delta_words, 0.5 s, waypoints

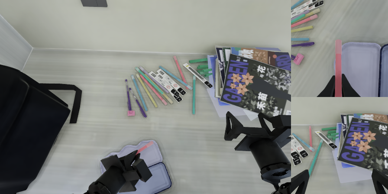R 284 404 121, 3 38 92, 100 2 -4, 89. L -35 486 24, 48 65 59, 50 36 -79, 9. Camera 550, -1 91 41, 100 1 0

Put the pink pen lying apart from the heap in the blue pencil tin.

L right 25 down 20 near 67 tipaway 3 cw 12 tipleft 2 close 9
